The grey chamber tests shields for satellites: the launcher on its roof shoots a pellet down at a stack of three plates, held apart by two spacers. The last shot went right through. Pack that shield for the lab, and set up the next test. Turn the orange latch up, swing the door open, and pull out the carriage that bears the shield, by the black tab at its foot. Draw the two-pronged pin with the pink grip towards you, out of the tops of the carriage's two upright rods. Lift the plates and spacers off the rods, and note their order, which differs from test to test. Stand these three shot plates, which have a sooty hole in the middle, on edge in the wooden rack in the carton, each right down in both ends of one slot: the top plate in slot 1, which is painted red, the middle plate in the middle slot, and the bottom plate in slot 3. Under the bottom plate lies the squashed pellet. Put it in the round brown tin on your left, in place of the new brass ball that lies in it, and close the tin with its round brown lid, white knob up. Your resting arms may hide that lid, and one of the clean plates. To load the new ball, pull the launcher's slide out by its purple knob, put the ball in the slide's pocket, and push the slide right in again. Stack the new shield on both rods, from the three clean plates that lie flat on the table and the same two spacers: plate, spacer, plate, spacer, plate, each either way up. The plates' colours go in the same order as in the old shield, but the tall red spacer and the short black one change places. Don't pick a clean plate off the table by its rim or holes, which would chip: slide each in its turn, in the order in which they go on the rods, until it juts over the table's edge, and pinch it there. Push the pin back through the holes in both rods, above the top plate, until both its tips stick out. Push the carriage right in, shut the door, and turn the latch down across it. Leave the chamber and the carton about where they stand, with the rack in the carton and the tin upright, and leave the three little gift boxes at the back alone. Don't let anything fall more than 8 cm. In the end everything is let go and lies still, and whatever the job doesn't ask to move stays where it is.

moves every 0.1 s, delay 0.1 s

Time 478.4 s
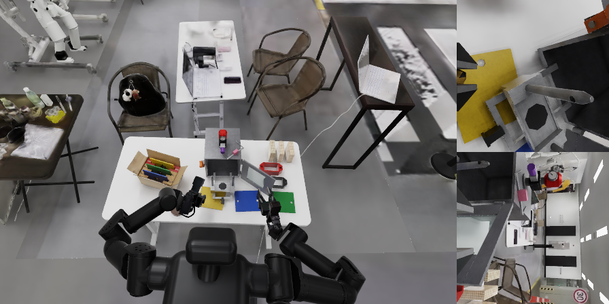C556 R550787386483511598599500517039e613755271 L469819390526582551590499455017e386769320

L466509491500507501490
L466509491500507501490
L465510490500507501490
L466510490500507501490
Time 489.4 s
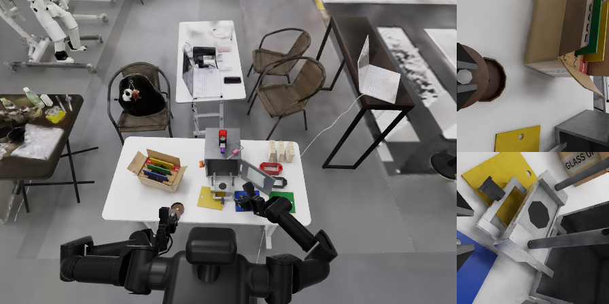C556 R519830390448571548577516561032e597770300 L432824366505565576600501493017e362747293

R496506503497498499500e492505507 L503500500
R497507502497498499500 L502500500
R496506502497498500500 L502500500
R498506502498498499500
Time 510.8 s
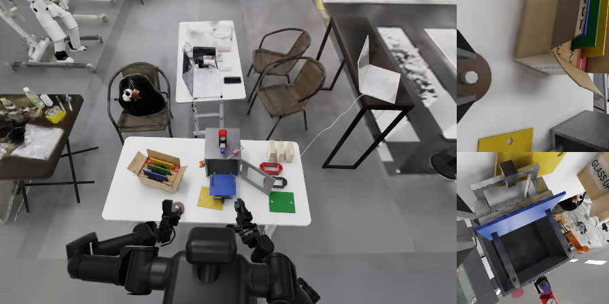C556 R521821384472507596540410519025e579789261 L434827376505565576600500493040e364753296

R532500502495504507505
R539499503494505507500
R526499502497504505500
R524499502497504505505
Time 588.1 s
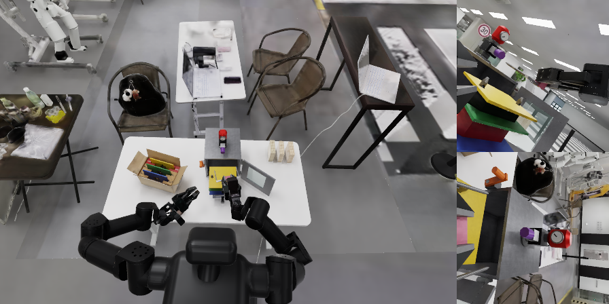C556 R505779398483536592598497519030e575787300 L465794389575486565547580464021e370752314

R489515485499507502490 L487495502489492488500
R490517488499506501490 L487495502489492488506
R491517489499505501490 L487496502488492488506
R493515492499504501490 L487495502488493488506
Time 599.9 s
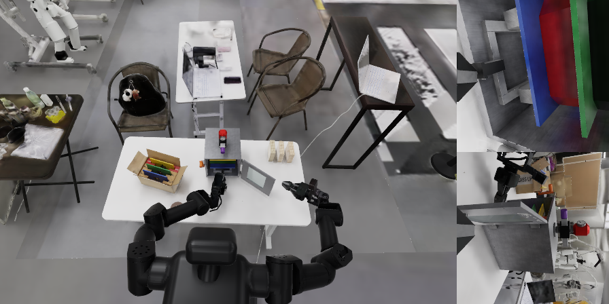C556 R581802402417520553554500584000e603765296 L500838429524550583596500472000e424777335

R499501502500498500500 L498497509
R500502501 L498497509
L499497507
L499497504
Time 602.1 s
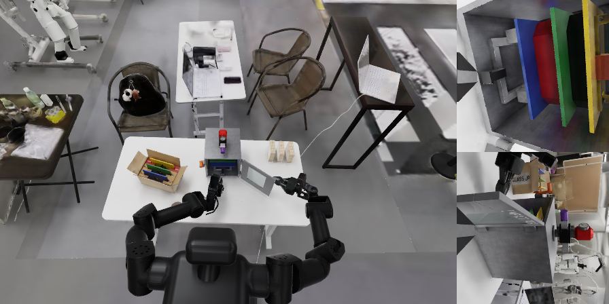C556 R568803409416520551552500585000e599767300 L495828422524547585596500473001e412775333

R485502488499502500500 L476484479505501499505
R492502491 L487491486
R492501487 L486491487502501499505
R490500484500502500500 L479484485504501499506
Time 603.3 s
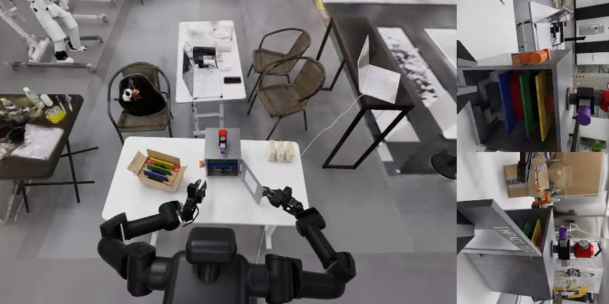C556 R548802393424521561562500578000e608763281 L471808408528529592596500471022e383767319

R469500485500505501500 L482488488503501499505
R470501485499503501500 L483489490
R469502488499503500500 L484490490502500500500
R465501491499504500500 L483488490503500499500
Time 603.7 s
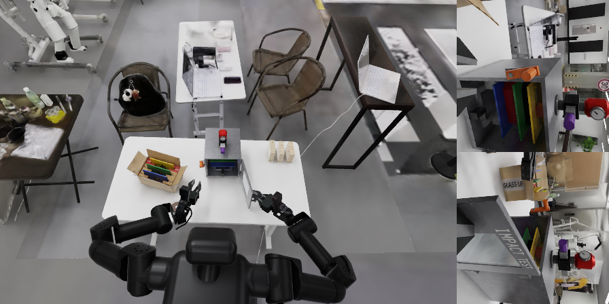C556 R537803388428521566568500574000e607764277 L463803405529525592595500470026e377763314

R466500492499503501500 L485490490503500499500
R467500495500503501500 L486491490502501500500
R465500499500504500500 L486490490502501500500
R467499500500504501500 L486491492502500499500
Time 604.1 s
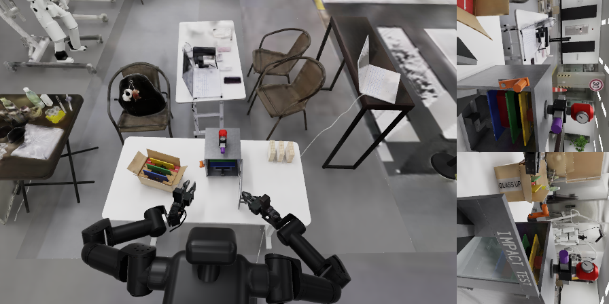C556 R523803387432521571572500569000e604769277 L457798401529520593595500470026e372758310

R468498504500504501500 L488492492502500499500
R466499507500504500500 L487492492502501500500
R468497507500503501500 L489493492502501500500
R469498511500504501500 L489493493
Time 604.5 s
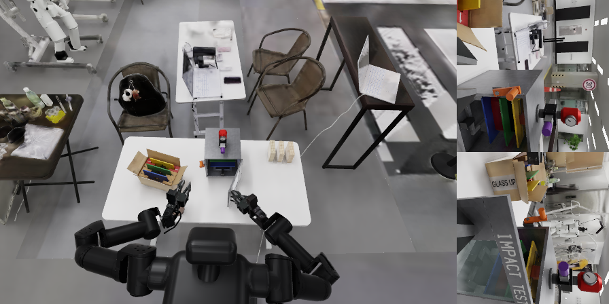C556 R510803390437521575577500564000e596777280 L452793399530517594595500470026e368754307

R469499515500505500500e470522512 L490493492502500499500
R471498514500504500500 L490494493
R474498518500504501500 L492498494
R474499522500505500500 L493498494501501500500
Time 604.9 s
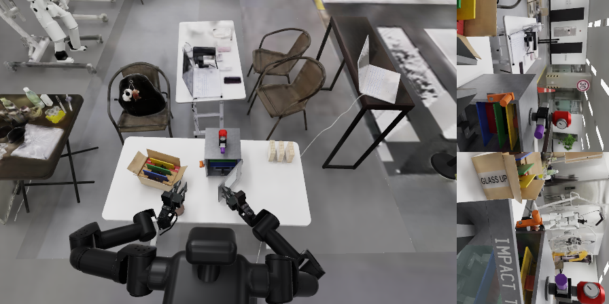C556 R499803396442521579581500559000e585785286 L447790397530513595595500470026e365750304

R477499520500504500500 L495498495
R478499522500504500500 L495500496
R480501527500505500500 L496499496
R480499525500504500500 L497499496
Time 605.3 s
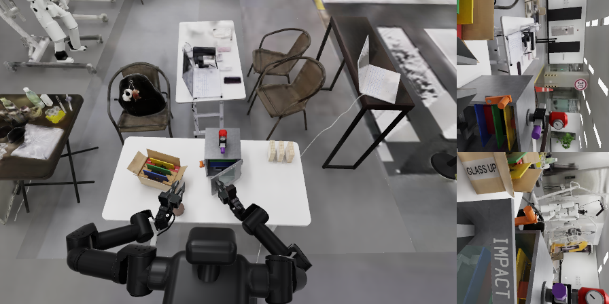C556 R490803405448521583584500554000e574789294 L445788396530512595595500469026e364748302

R484499527500505500500 L497499496500500500500
R487499529500505500500 L497500496
R489500527500504500500 L498500497
R494500516 L499501497
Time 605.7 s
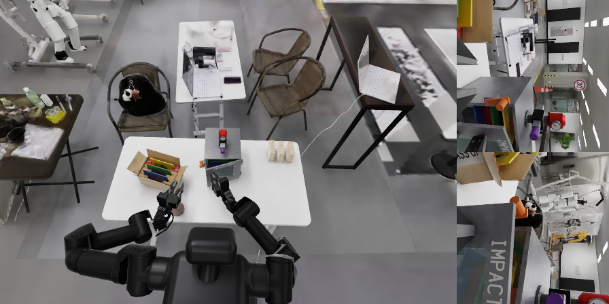C556 R483803417453521586588500548000e564790302 L444787395530512595595500470026e363747302

R496500513500502500500 L499501497500501500500
R497500515 L498500497
R497499515500502500500e496494515 L498501497500500500500
R499499510e501494512 L499502498
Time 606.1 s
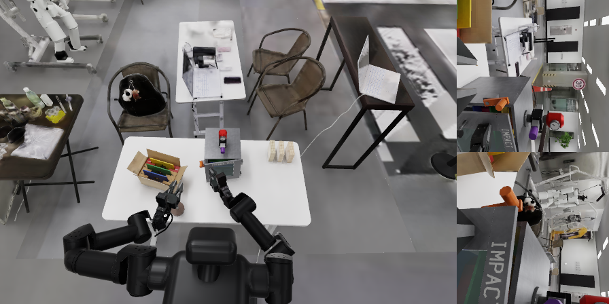C556 R481803423455521587589501546000e559789306 L443787395531511595595500469026e363746301

R500499508 L499502498
R500500508 L499502498
R500500508500501500500 L500502497
R499500508 L500502497
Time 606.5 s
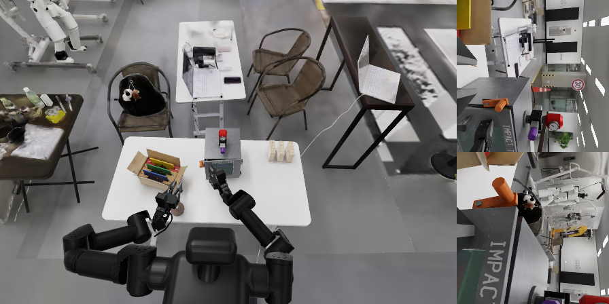C556 R481803426456521587589500545000e559787310 L443786395531510595595500469026e363746301

R500500506e502494509 L500501497
R500499506500502500500e504493510 L499501498
R501500507 L499502498
R500500504 L500502498
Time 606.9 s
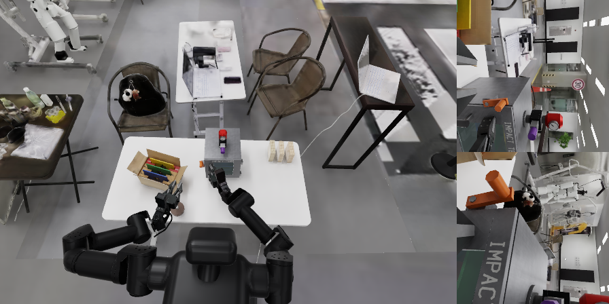C556 R481803429458521588590500543000e559786313 L442786395531510595595500469026e363745301

L500502498
R502499501 L500502498
R502499501 L500502499
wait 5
R506497491 L506501506501499504500
R511495482 L513502512501499509500
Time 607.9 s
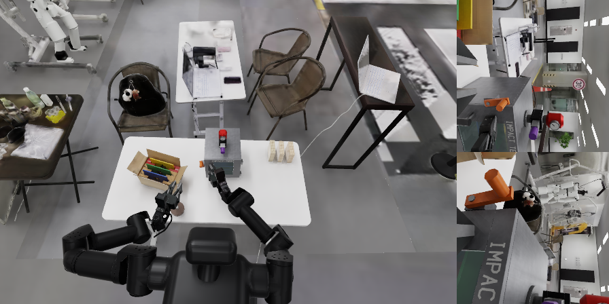C556 R481802429458521588590500543000e560786313 L443787395530512595595502469026e363746301

R514498473 L522498520501499512500
R517499471500500501500 L526497525502498515500
R512500480 L520494518502499510500
R516501483499501501519 L515494514502499507500
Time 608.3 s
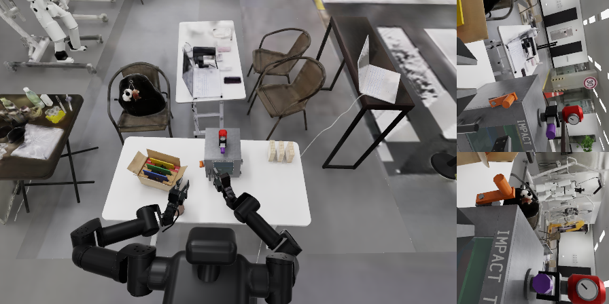C556 R488799420459519589591500542000e568787306 L451790401525517595594520472026e367751308

R524498482500502501519 L514498515501498509500
R530500481500502501514 L517498516501499509500
R528499481500502501528 L516497516502499508500
R530498482501503500525 L516498515502499508500
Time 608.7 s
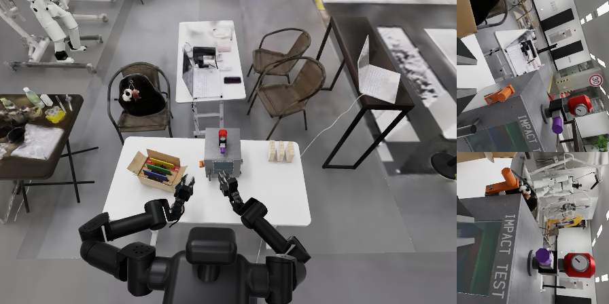C556 R498797414462518591592501539021e577786299 L456790407521519596591532474026e372755315

R529497482501503501516 L517498514501499508500
R529498482500503501529 L516498513501499507500
R529497481500503500527 L515498512501499506500
R529497481500503500517 L513500511501499506500
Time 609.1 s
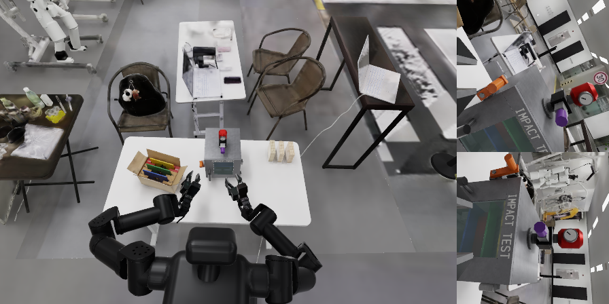C556 R511795407467516593594501534055e586783290 L463791412517520596587543476026e379758322

R529497482501503501529 L511499508501499504500
R530497482501504501526 L508499506501499503500
R530499482500504500517 L507499505
R529498482500503500513 L506499505500500502500
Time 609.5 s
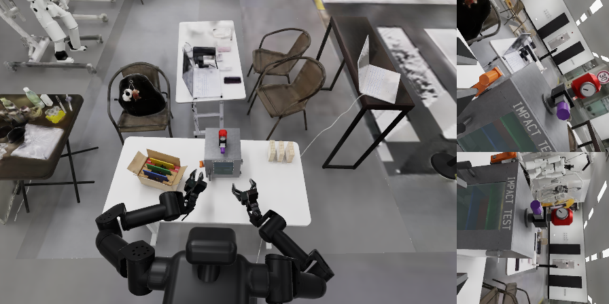C556 R524792400472513595596500528088e595778281 L466792414515520597584548477026e383760326

R530498482500503500509 L505499505
R530498482500503500507e516485475 L505498504501500502500e507506503
R528499483500503500500e513485477 L504499503e506506502
R524500485500503501500 L504499502
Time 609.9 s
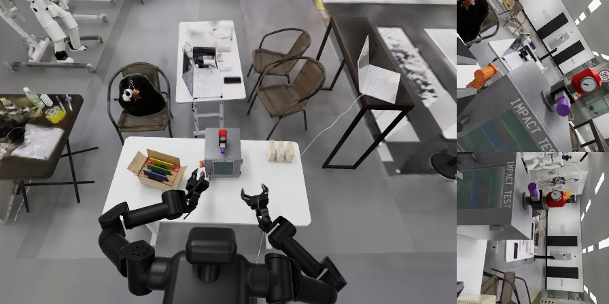C556 R537789394477512597597500523099e602772273 L468792416514521597583551477026e385761327

R519501488 L502498502500499501500
R515501489499501500500 L502498502
R511501491 L502497503
R508502493499501500500 L501497502
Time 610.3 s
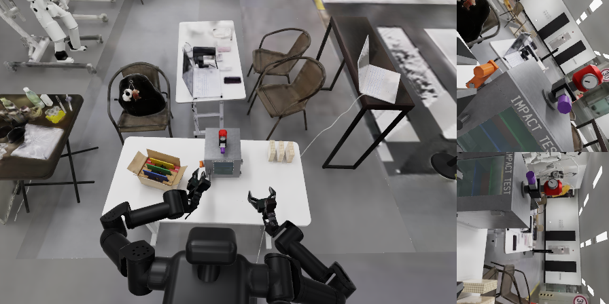C556 R545787390480511597598500520099e606766268 L469793416513522597582552477026e387762328

R507502494 L501497502
R505502494500501501500 L502497502
R505502494 L502497502
R505503495 L501497501
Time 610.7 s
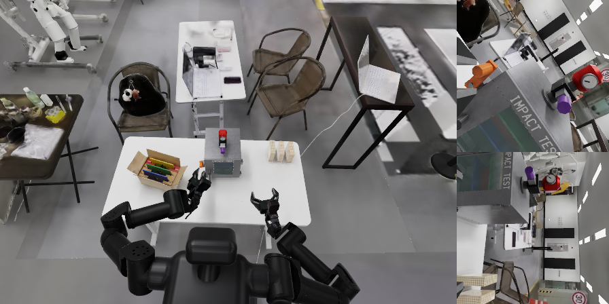C556 R549787388482510598598500518099e608763266 L469792416513522597582552477026e387762328

R506502495
R504502495
R501503496
R498503498
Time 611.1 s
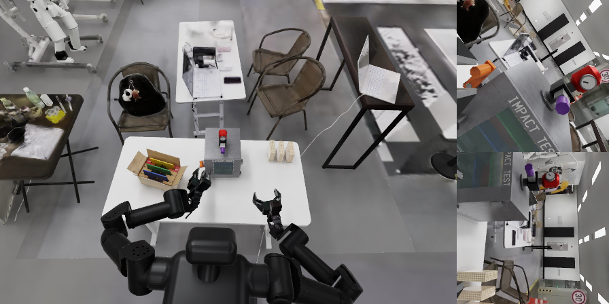C556 R551786387482510598598500518099e610760265 L469792417513521597583552478026e387762328

R498503498
R498503498
R498503498
R498503498
R499502499
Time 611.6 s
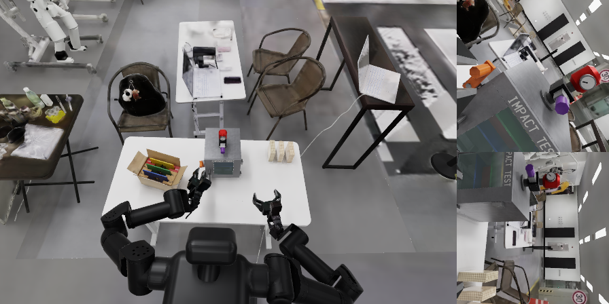C556 R551787387482511598598500518099e610760265 L470792417513521597583552478026e387762328

hold
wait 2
L499500509
L499500517
L498499521
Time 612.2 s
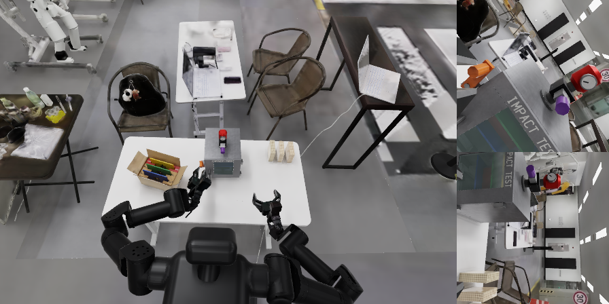C556 R551787386482511598598501518099e610760265 L470792419513521597582552477026e388762329

L499500522
L507500515501501504500
L515500506502502508500
L520505501501502509500
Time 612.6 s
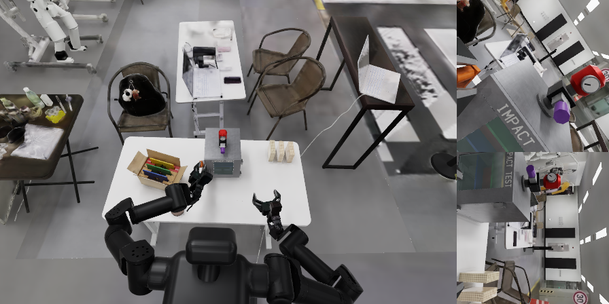C556 R551787386482511598598501518099e610760265 L471791426513520597580555478027e392762333

L520510500500502509500
L519516499500503510500
L515518499500503510500
L509513499499501506500
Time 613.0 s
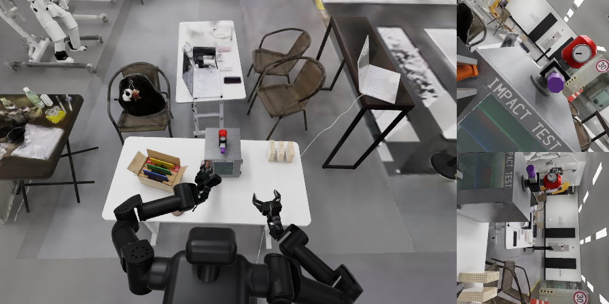C556 R551787386482511598598501518099e610760265 L479795426513520597571566477027e398763337

L505512499500501505500e508506500
L504514500500501506500
L504516498499501505500
L503512498499501504500
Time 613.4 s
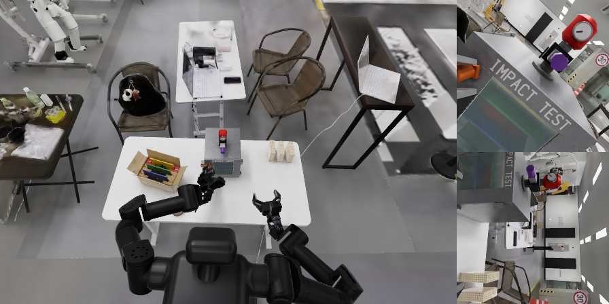C556 R551787386482511598598501518099e610760265 L481799426513520597565572477027e402764338

L501511499499501504500
L501510499500501503500
L500510499500501503500
L500511499500501504500
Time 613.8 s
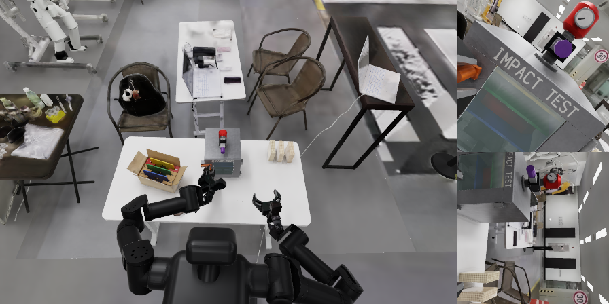C556 R551787386482511598598501518099e610760265 L482802426513520597562575477027e403765338

L500510499499501504500
L500507499
L500505499
L500505498
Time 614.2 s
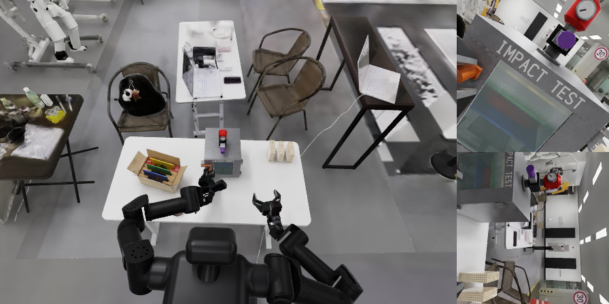C556 R551787386482511598598501518099e610760265 L482804426513520597559577476028e404765338

L500504498
L500504498
L500504498
L500504498
L500504498
L500504499
L500503499
L500503499
L500503499
L500503499
L500503499
L500503499
L500503499
L501501493499500498500
L501498488499500497500
L502498479
L502497473
L499493470500500499518
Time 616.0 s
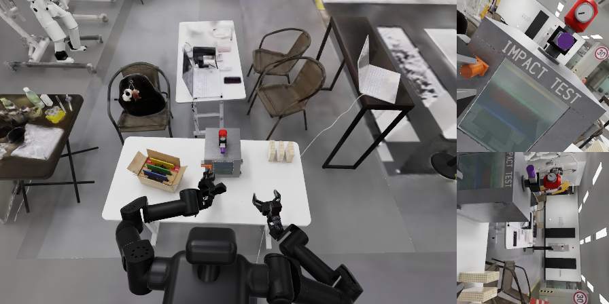C556 R551787386482511598598501518099e610760265 L482804420513521597560576475028e401766336

L493486471501499499519
L484474475502499499540
L479466477501499499540
L480467485502499499540
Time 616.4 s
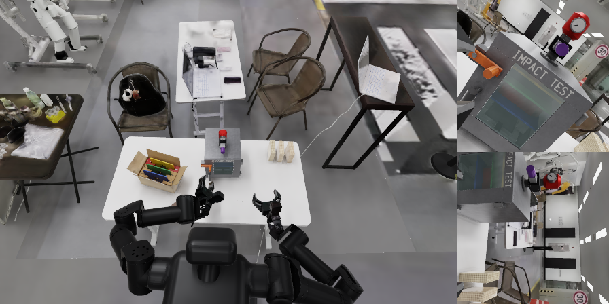C556 R551787386482511598598501518099e610760265 L478799407513523596560575474064e395765333

L486472490503500499527e484495490
L491483496502499500515e492499493
L496492501501499499506
L498495503
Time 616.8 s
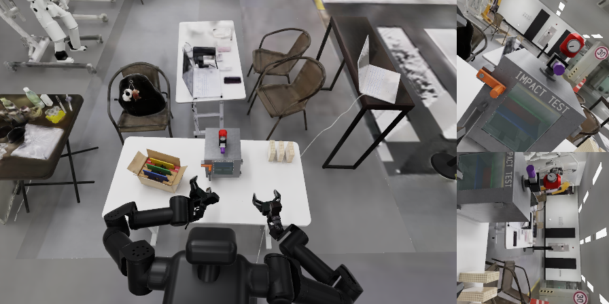C556 R551787386482511598598501518099e610760265 L473792403514522597560575474099e389763330

L498494503
L498494503
L498494503
L499496502
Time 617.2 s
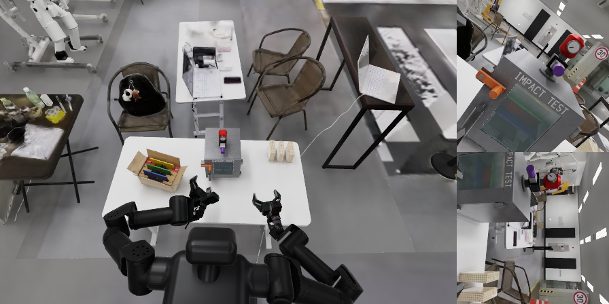C556 R551787386482511598598501518099e610760265 L473791403514522597561575474100e389763329

L499497501
hold
hold
hold
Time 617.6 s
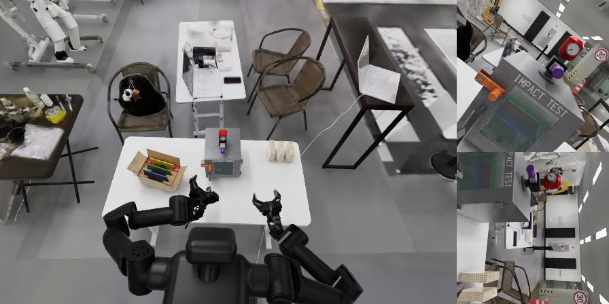C556 R551787386482511598598501518099e610760265 L473791403513521597561575475100e389763329

hold
hold
hold
hold
